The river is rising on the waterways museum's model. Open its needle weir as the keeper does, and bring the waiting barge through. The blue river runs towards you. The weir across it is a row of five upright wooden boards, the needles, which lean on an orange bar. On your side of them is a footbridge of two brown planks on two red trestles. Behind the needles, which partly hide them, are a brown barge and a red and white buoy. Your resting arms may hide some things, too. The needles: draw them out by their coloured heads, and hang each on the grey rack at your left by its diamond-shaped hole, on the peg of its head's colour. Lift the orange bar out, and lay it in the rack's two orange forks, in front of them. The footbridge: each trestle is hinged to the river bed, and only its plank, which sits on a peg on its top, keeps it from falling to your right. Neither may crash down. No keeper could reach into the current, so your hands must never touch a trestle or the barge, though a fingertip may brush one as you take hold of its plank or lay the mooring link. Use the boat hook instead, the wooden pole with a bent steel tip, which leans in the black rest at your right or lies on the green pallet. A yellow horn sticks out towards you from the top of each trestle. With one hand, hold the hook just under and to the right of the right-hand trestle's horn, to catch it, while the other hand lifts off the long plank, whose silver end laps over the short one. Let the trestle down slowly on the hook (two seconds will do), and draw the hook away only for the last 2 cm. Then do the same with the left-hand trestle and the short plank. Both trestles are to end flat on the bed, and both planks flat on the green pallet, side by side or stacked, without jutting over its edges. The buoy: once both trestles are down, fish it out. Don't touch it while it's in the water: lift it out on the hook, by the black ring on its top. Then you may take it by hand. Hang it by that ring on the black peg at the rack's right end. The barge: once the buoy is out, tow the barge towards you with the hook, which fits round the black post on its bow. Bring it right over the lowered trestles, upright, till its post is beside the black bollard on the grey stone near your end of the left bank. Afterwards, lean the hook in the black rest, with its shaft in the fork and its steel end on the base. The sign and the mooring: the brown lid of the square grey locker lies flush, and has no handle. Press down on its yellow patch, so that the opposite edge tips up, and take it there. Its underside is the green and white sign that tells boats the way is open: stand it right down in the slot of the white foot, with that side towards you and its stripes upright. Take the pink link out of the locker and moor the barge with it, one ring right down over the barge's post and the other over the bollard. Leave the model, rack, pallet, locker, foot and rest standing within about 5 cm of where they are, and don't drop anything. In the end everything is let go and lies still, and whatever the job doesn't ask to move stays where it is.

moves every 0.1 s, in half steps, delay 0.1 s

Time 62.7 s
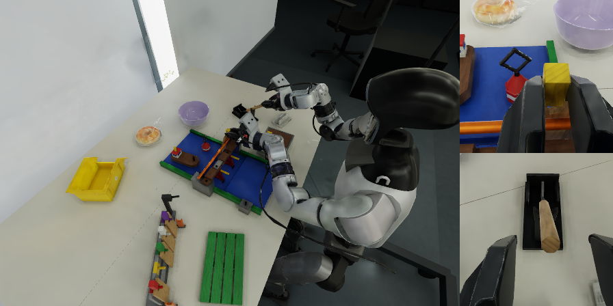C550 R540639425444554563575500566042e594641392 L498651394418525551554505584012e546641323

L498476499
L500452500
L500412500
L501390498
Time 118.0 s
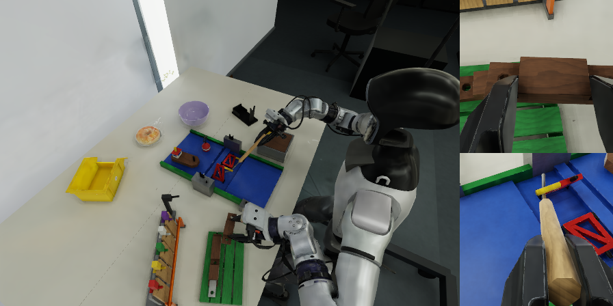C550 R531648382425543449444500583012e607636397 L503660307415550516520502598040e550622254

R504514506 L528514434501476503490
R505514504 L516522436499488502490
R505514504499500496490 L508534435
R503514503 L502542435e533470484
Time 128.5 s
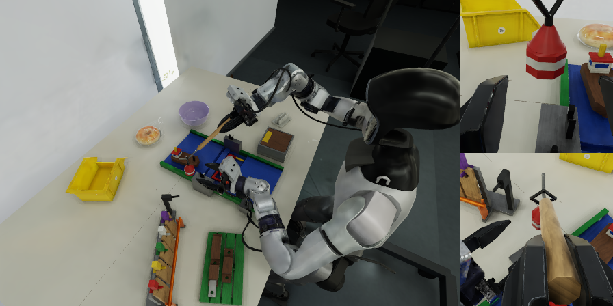C550 R501613363419549467462500592012e569609392 L479650350408509537538502593052e537643286

hold
L481506506
L464510511
L465512509
L468514506
L472510507
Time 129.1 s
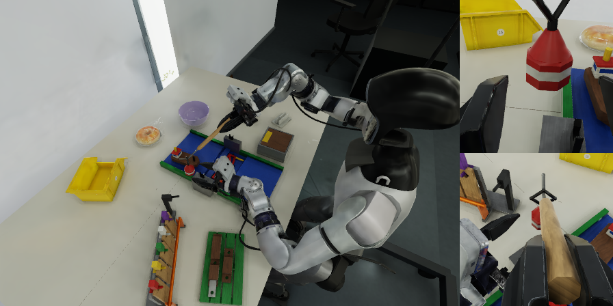C550 R501613363419549467462500592012e569609392 L473651352408509537538502593052e536643289

L471508509
L477508505
L482506504
L483504505
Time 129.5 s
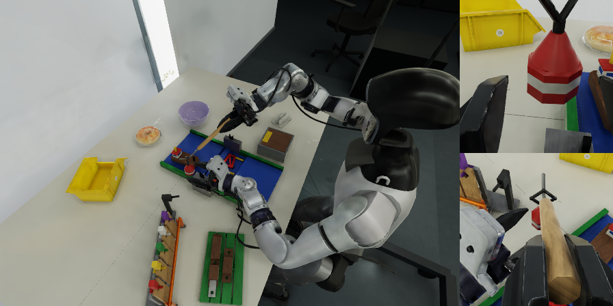C550 R501613363419549467462500592012e569609392 L469653353408509537537502593052e535642292

L485502507
L485502507
L483502507
L488500504
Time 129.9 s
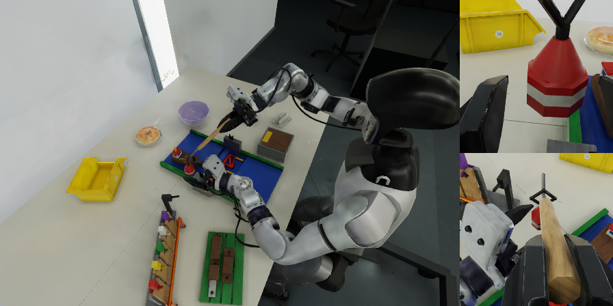C550 R501613363419549467462500592012e569609392 L467653354408509537537502593052e534642293

L495500502
hold
L499500502500502500460
L499500502500502500460
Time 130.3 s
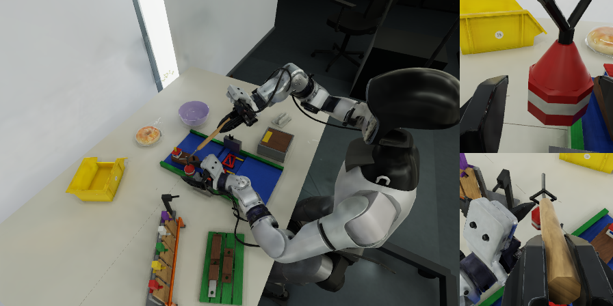C550 R501613363419549467462500592012e569609392 L466653354408509537537502593040e534642294

L499500502500502500460
L500500500499502502470
L500500500499500502470
L500500500499500502470
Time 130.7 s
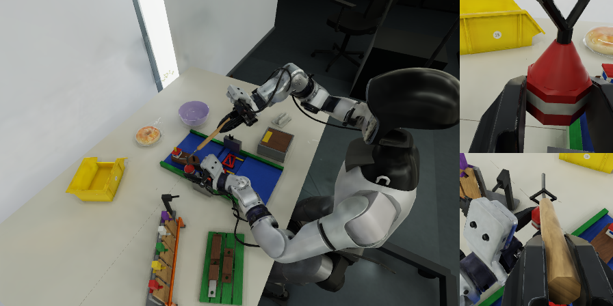C550 R501613363419549467462500592012e569609392 L466653355408509538538502592030e534642294

hold
hold
hold
hold
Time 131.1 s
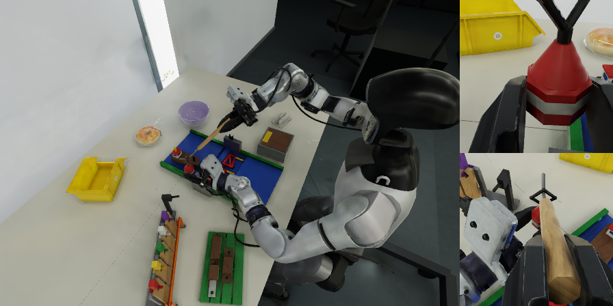C550 R501613363419549467462500592012e569609392 L466653355408508538538502592030e534641294

R504512501499500502490
R509524503499500504490
R526530509497500508490
R539526516497500508490
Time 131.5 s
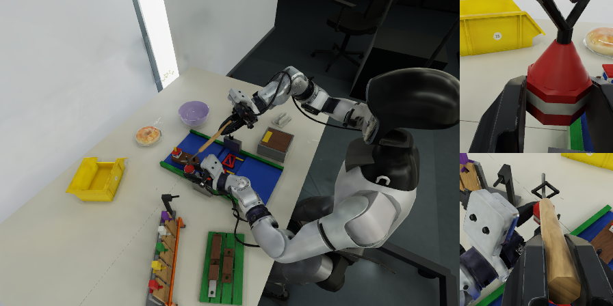C550 R502617364419548467462500592012e571612394 L466653355408508538538503592030e534642294

R549522530496500511490
R550522539496498511490
R535512532499498510490
R519508530507492515490
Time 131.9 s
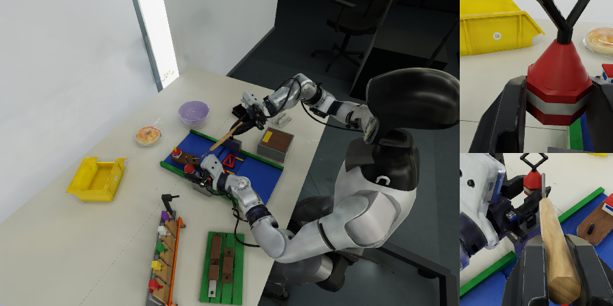C550 R511623371417544467463500593012e582619400 L466653355408508538538502592030e534641294

R509514535515488518490
R501520539527486518490 L514504473495498485490
R494516523534482517490 L526508445489494471490
R494510511526486509490 L526506452493494472490
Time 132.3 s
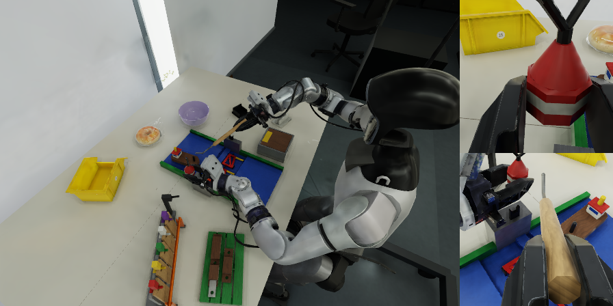C550 R512625376415539464455485588012e589621402 L467654350408515535536504593030e534641291

R491516514528488510490 L533508454494496470490
R489516513532486511490 L535510444491494465490
R489512513526490509490 L525508447490494473490
R488516515528488510490 L529508453492494469490
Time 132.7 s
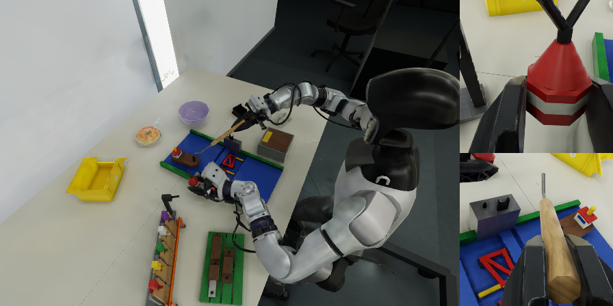C550 R511628378416540464450468581012e590620403 L473655341411532531534503594030e534638281

R486516514532486511490 L532514441489492464490
R485520518538484513490 L514532431490492469490
R488520517538484513490 L497550442495496479490
R490518516530488511490 L486550455498498489490
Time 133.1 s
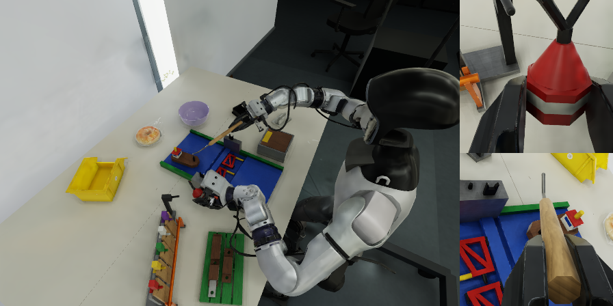C550 R509630380416541463446453570012e589620402 L476659332416547526531503595030e534635276

R488520515532486511490 L485528469
R486522516536484513490 L491506484
R484528515541480515490 L495500490
R484530515543480515490 L495500490
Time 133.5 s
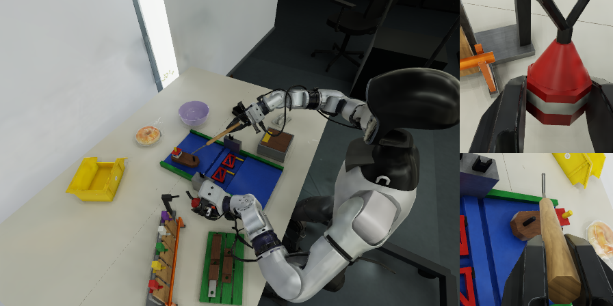C550 R506634383417542464445434551012e588620402 L475665328417550526531502595030e536635273

R486530516540482514490 L497500490
R489526513534484512490 L497500490
R490522511528488512490 L496500492
R493514508516492508490 L497500497
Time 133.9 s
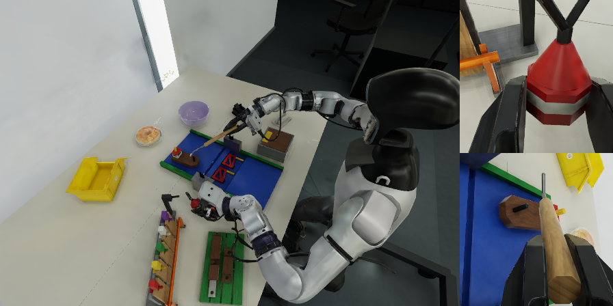C550 R504639385417543464446421529012e586621401 L475664328417550526531502595030e536635273

R494512506515494505490
R493510508515492505490
R491512507519492507490
R492514510518492509490
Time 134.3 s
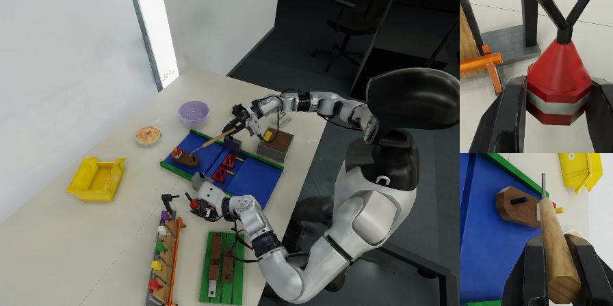C550 R503641386417544464448417520012e585621400 L475664327417550525530502595030e536635273

R495512507514494507490
R496506505508496503490
hold
hold
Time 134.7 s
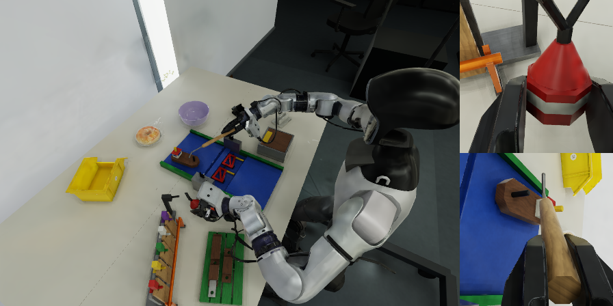C550 R503643387417544464450414512012e584621400 L475665327417550525530502595030e536635273

hold
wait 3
R497518503498502499490 L486502504500498500490
R495536509498504499490 L472506507
R500542506 L464506506
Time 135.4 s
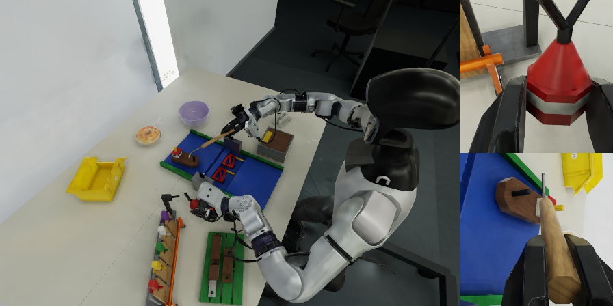C550 R502644387417544464450415512012e583621399 L473665327417550525530502595030e536635274

R507546505 L467508503500498500490
R516530497 L470508502
R522518491 L473506503
R539506493500494500490 L478506501
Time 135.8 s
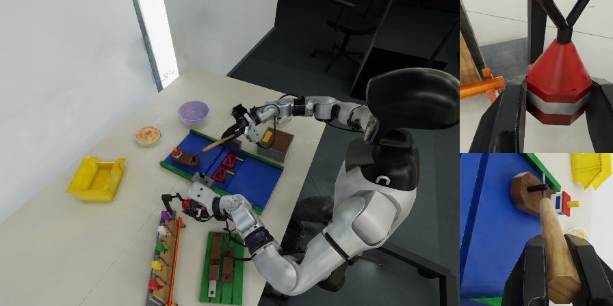C550 R503650388417544466450415513012e584623399 L468666328417550524528501596030e534635277

R551504495500488500490 L487510502
R563500491499488502490 L494506504499502502514
R570498482497490501490 L496500505499502502509
R574496477497492501490 L499498504499500502507
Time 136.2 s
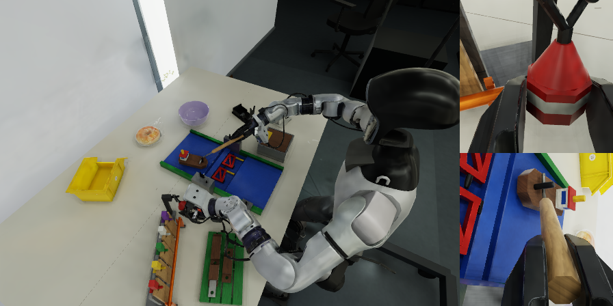C550 R512651388419545462448415510012e592623402 L465668327417550524528502596034e533635278

R572494477497494503490 L498496506
R568494475497496503490 L500496506
R562494475 L501496504
R558496474
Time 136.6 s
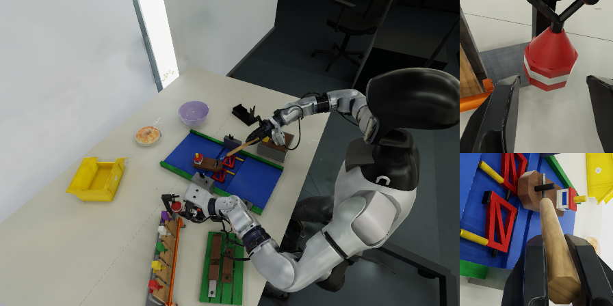C550 R525651385420544460448415509012e603620404 L465668328417550524528502596038e533635278

R556498473 L501498504
R554500473 L520484499
R554500473499502502490 L538470494
R540496478 L554462492
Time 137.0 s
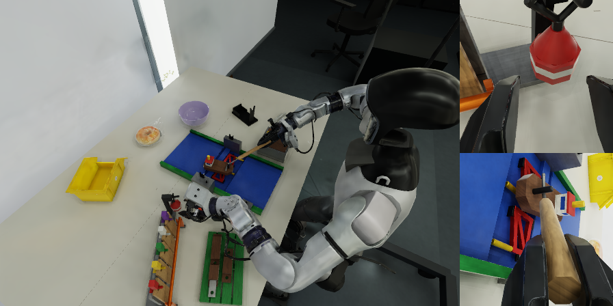C550 R535651381420543459449415510012e611616405 L467666327416549523528503596038e534635277

R526494482 L556460490
R514492486e514498496 L539474493
R515494488 L520488497
R515494488 L505500498
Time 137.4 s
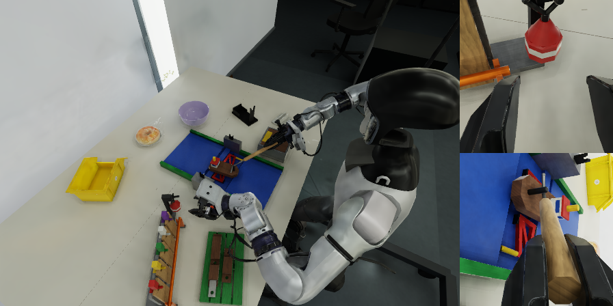C550 R539649378419542460450414511012e616613404 L475660327416549524529502596038e535633272

R515492488 L502502494
R524502479 L502504494
R534510470 L502504494
R543514458501492498490 L499504496
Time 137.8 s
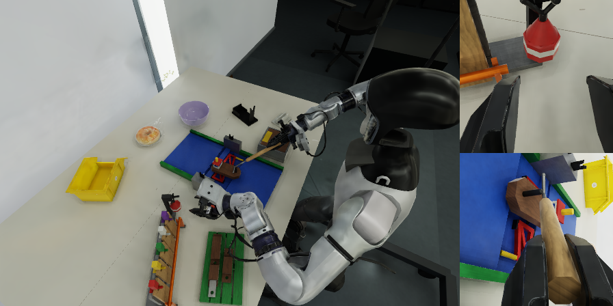C550 R542648375418542460451414511012e618611404 L475660326416549524529502596038e535633272

R544512454501484496490
R541512455501480496490
R532514469499486496490
R529514472498488495490
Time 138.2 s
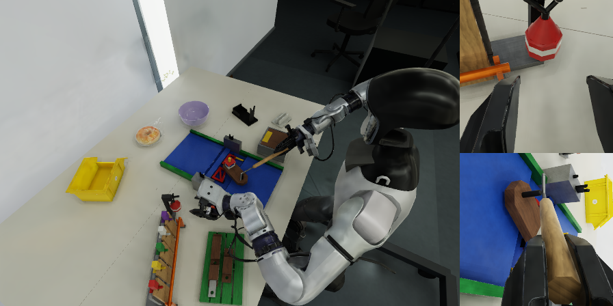C550 R547648369421541454451413506012e619609403 L475660326416549524529502596038e536633272

R528514476498488493490
R528512476499488496490
R525512477499490496490
R524512481499492496490
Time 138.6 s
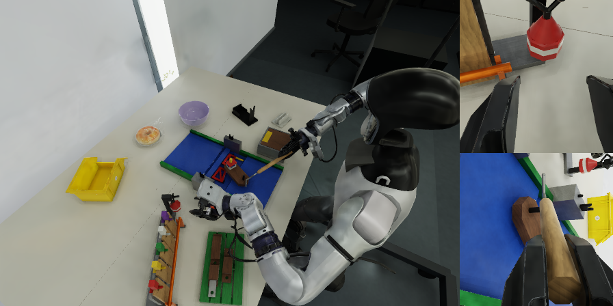C550 R549648366424542450450413503012e620609403 L475660326416550524528502596038e536633272

R521510482498492495490
R523512483498492495490
R523512483498492495490
R519512488499496496490
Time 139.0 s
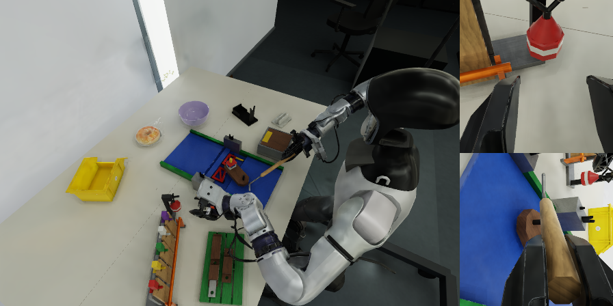C550 R551648364426542446450413501012e620608403 L475660326416550524528502596038e536633272

R513510492
R510510495
R510510497
R510510497
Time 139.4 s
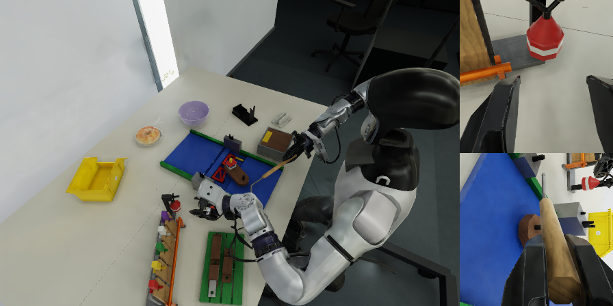C550 R552648363427542446450413500012e620608403 L475660326416550524528502596038e536633272

R511512498
R509510499
R504504499
hold
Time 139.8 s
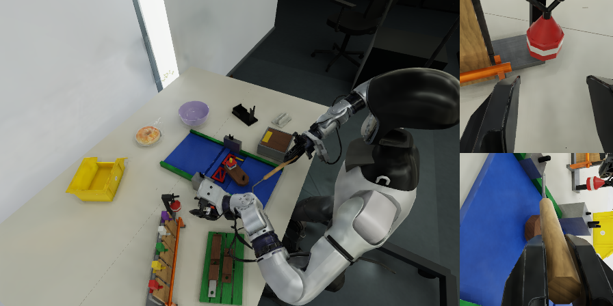C550 R553649363428543446449414501012e620608403 L475660326416550524528502596038e536633272

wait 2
R501482498
R500462500
R487456512
R475460523497504501490
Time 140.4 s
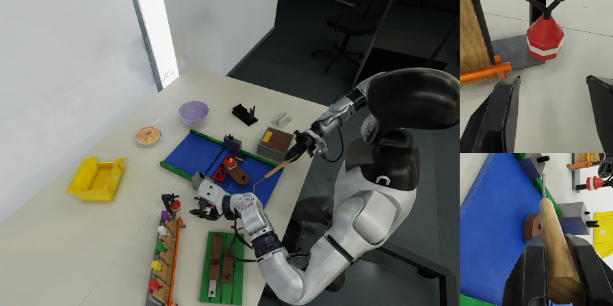C550 R553647363428544446448415499012e620605402 L475660326416550524528502596038e536633272

R470476532497506501490
R470490536497506501490
R473496533497506501490
R481496523
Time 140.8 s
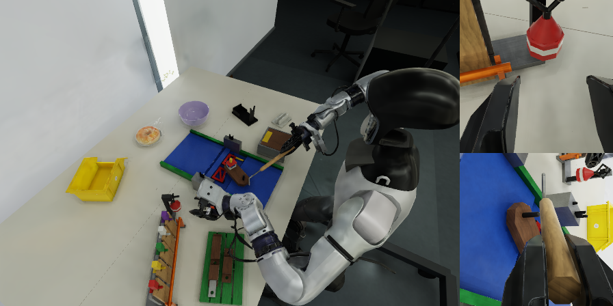C550 R549643368427543447448415502012e620604403 L475660326416550524528502596038e536633272

R484494520
R483492517
R481492519
R483494517501504503490
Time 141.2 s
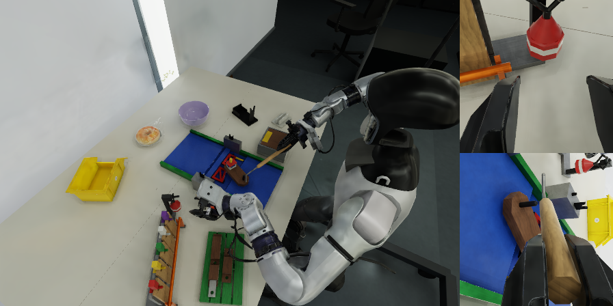C550 R547644370427543447448415503012e619606403 L475660326416550524528502596038e536633272

R483494517
R483492519
R483492517
R490492509
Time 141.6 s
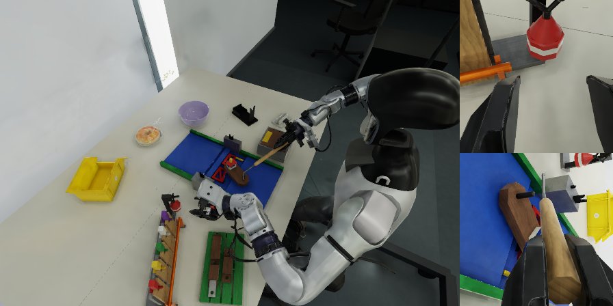C550 R545644373426544448447415503012e618607403 L475660326416550524528502596038e536633272

R492492506
R494490504
R494490504
R494490504
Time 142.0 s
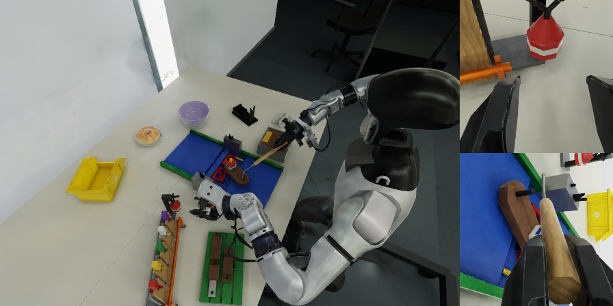C550 R545644373426544448447415503012e618607404 L475660326416550524528502596038e536633272

R494492504
R495496502
hold
hold
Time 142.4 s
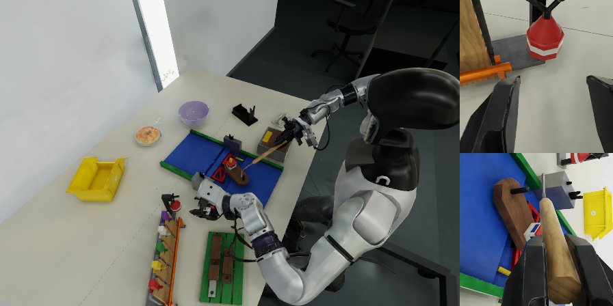C550 R544643373426543449448414503012e618607404 L475660326416550524528502596038e536633272

hold
hold
R497518503
R492536504498502499490
R497546503
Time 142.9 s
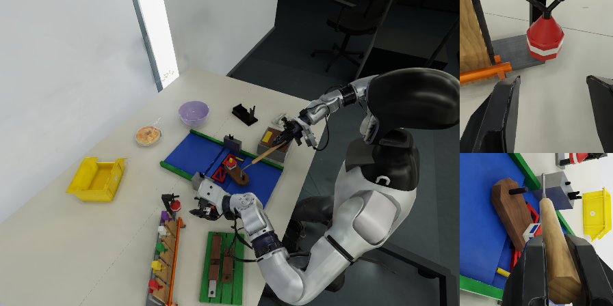C550 R543645373425542448449414504012e617609404 L475660326416550524528502596038e536633272

R502546501
R510536497
R516526491
R524516481
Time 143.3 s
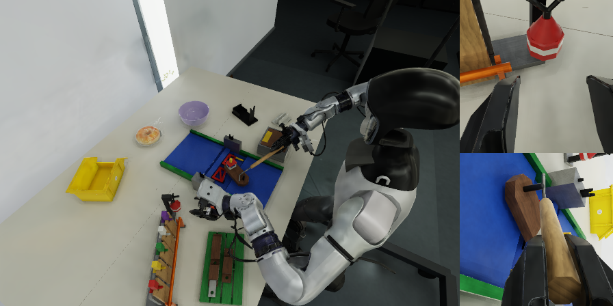C550 R544650373425542449449414505012e617613404 L475660326416550524528502596038e536633272

R528508470501496498490
R530504464501494498490
R528504463500492500490
R527504467500492500490
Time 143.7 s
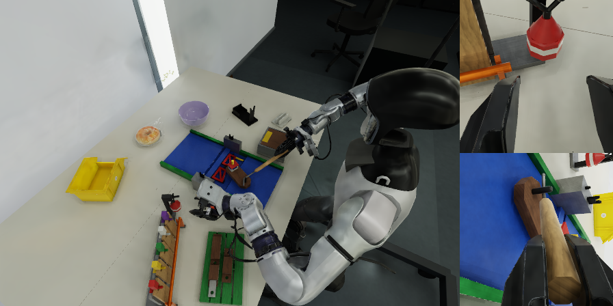C550 R548651369426543448449414503012e619612403 L475660326416550524528502596038e536633272

R519504477
R518504479
R517506481
R518506479499496497490
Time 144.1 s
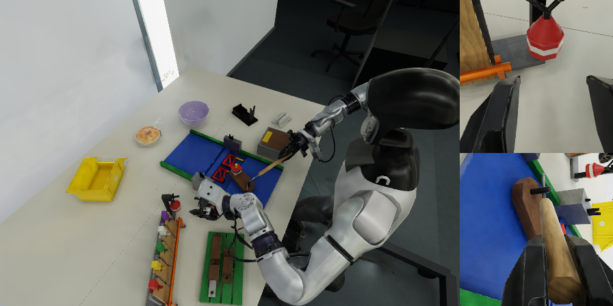C550 R550651366426542447449414502012e619611403 L475660326416550524528502596038e536633272

R518506479
R518504479499494497490
R518506479499494497490
R514506484
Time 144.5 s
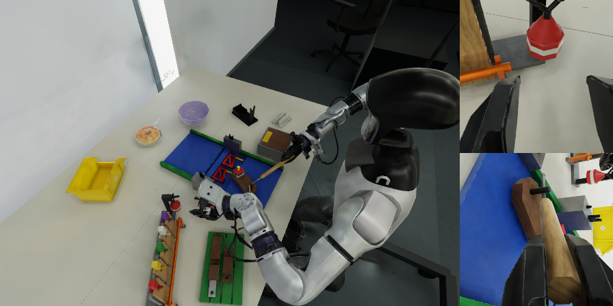C550 R551650364427542446449414502012e620610403 L475660326416550524528502596038e536633272

R513506488
R510506491
R509506493
R509506493
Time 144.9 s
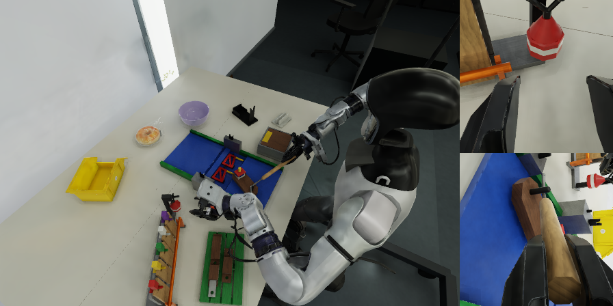C550 R551650364427542446449414501012e620610403 L475660326416550524528502596038e536633272

R509506493
R508504494
R506502496
R503502497
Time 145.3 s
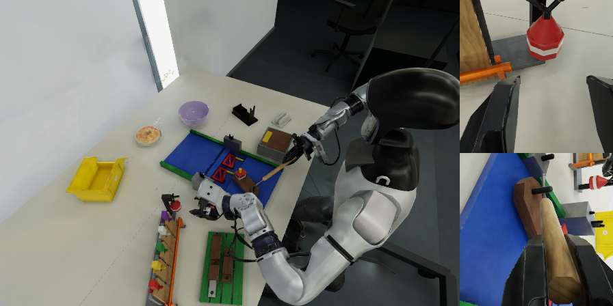C550 R552651363428542445448414501012e620610403 L475660326416550524528502596038e536633272

hold
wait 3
R494482506496506499490
R486466510492512499490
R483442517483524500490
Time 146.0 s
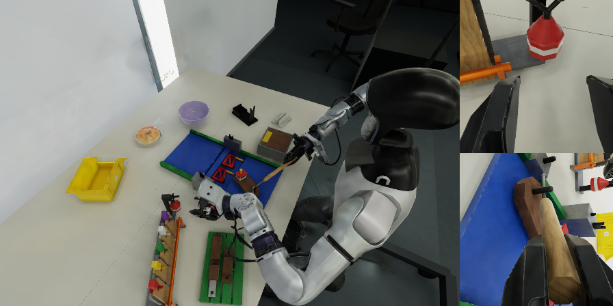C550 R553650363428543445448415502012e620609403 L475660326416550524528502596038e536633272

R481428523478534503490
R484438533474540501490
R483452536471540503490
R484468545471542503490
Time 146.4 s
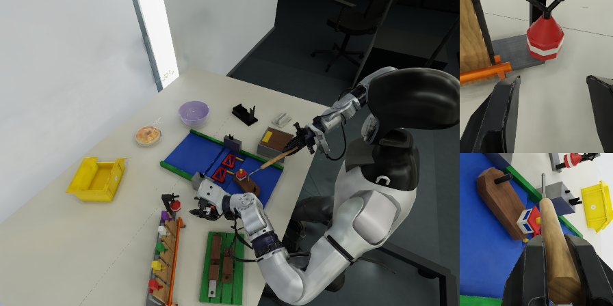C550 R551640367418536456450417526012e621599401 L475660326416550524528502596038e536633272

R486476552473542503490
R489480555474542501490
R490482558472542501490
R490484552477536500490 L513472500502510505461
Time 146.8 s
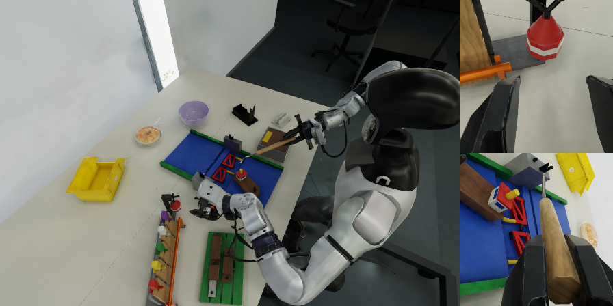C550 R549637373410530470458422546012e621594400 L475660326416550524528502596038e536633271

R492488546478532501490 L526444499505520510461
R493490544481530500490 L538424501506526513475
R492490546481532500490 L547428523508532513494
R491490550481534500490 L554436538509536512500
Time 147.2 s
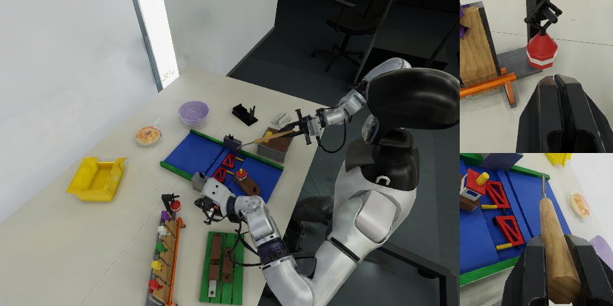C550 R548635380405528483468429563012e621592399 L478652325416544532538504593000e537628266

R492490540485528501490 L547454536507530509500
R493492538485526501490 L545474546505526504500
R493492538485526499490 L548490557504528501500
R493492542485528499490 L554498570501530498500
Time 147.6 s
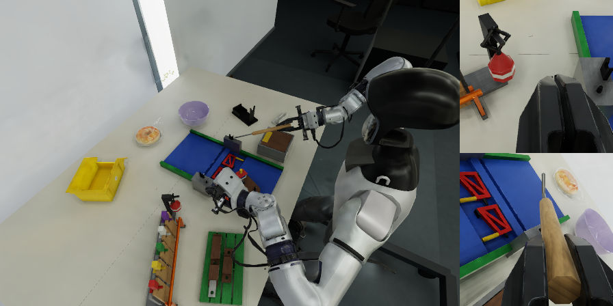C550 R547634385404527496479437574012e621591398 L486644332421538549554503584000e538625264

R492492542485528499490 L556508569499530497500
R492492542487526502490 L555510571497530497500
R490492541487526502490 L554514568496530499500
R493492531491520501490 L538510548496520499500
